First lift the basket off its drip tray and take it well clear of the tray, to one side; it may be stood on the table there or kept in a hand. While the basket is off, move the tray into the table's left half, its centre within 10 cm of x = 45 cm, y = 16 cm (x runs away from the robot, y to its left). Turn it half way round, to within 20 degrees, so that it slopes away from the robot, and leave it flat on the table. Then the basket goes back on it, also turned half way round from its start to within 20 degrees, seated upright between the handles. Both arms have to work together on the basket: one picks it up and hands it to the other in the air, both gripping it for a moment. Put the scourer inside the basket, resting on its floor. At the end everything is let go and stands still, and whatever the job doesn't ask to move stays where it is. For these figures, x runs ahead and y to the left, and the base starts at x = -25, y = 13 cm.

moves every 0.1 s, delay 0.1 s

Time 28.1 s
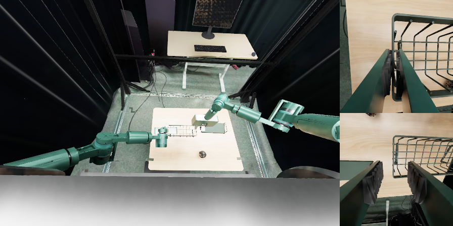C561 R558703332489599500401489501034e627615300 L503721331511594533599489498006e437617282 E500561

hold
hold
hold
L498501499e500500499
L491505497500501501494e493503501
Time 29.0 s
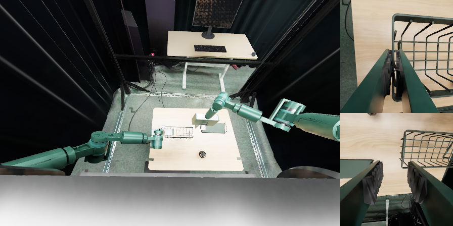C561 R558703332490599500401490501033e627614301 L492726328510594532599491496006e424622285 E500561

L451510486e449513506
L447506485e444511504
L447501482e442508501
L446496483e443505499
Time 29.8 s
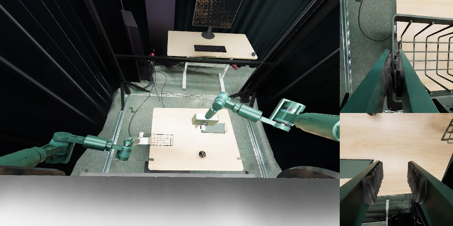C561 R558703332490599500401490501033e627614301 L452724313510594532600491497006e381627286 E500561

L476488492501499500494e473495496
L486493496e485496498
L494498499e494498499
hold
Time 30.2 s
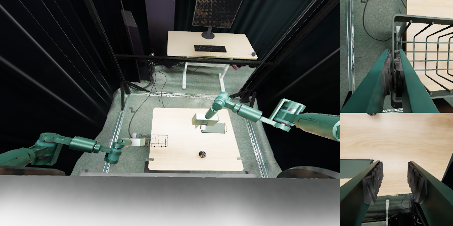C561 R558703332490599500401490501033e627614301 L445721311509594533600491497006e372626285 E500561

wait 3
R501500502e500499500
R501504509500501500500e497500501
R502508517501502500500e493500502
R504511523e490500503
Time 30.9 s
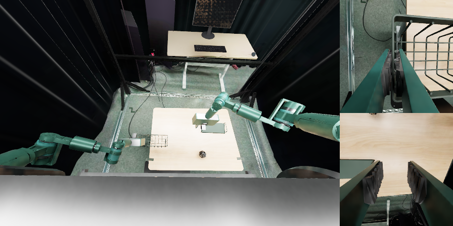C561 R560705334490600500401490503033e626614301 L445720312509594533600491497006e372626285 E500561

R507515528501502499500e487500504
R509517530501503498500e484499504
R511519529e482499505
R515522526500502498500e482499504
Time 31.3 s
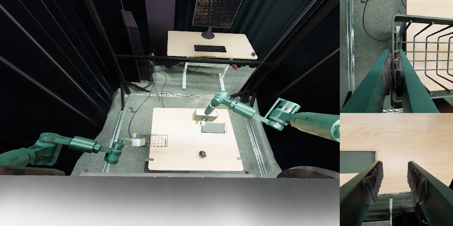C561 R564713347492600501400492505033e619614303 L445720312509594533600491497006e372626285 E500561

R516522521499503498500e481498504
R516523515498502498500e480498505
R518523508498501498500e481497504
R517522501498500498500e483497503
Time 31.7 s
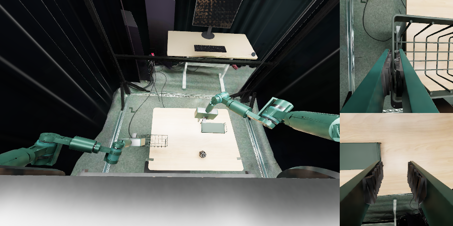C561 R573724353496600499400496508033e611614305 L445720311509594533600491497006e372626285 E500561

R517522496497500498500e482497504
R513518492496500498500e482496503
R511515488496499498500e485496503
R509513487497499499500e489497502
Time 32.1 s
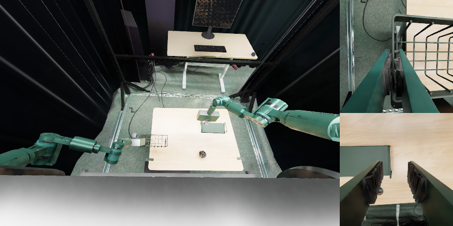C561 R579732350499600494400500507033e605613306 L445720311509594533600491497006e372626285 E500561

R506509491498500499500e492498501
R503504495e494498501
R500501498e498499501
hold
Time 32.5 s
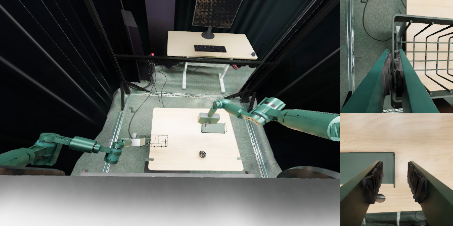C561 R581735347500600492400501507033e602612307 L445720311509594533600491497006e372626285 E500561

hold
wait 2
R500503499
R500507499
R500508499499499500500
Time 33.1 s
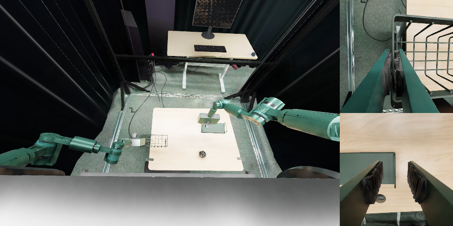C561 R581736347500600492400501507033e602613307 L446720311510594533600491497006e372627285 E500561

R501510499
R501511499
R502510498 L500498500
R501510498 L500497500
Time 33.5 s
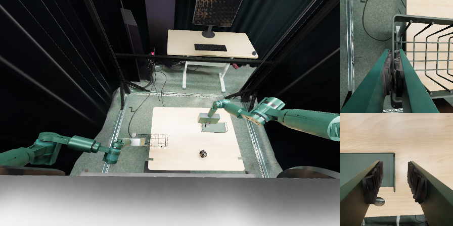C561 R582736346500600491400501506033e603613307 L446718310509594533600491498006e372627285 E500561

R501510499 L500496500
R501511499 L500498500
R501511498 L500498500
R501510498 L500497499
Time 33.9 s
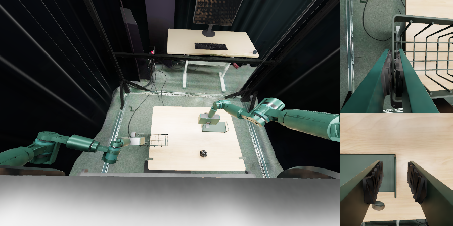C562 R581739344500600491400501506033e603615305 L446716309509594533600491498006e371627284 E500561

R501506499 L500496500
R500506500e504508500 L500496500
R500508500 L500498500
R501508499
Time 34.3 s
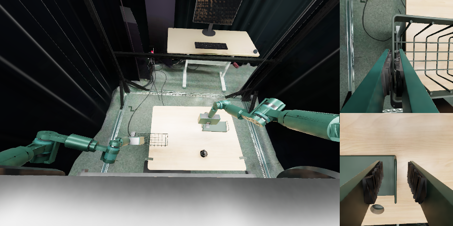C561 R580738345500600491400501506033e601614306 L444712310509594533600491498006e368626286 E500561

R501507500e503509499 L500497500
R500507500 L500498500
R500507499
R499505499 L500497500
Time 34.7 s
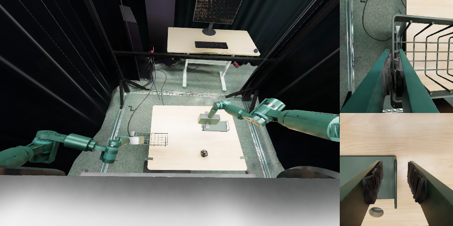C561 R582738344501600492400501506033e603614305 L446710308509594533600491498006e371626284 E500561

R499505500e503508499 L500497499
R500505500
R500504499
R501505500
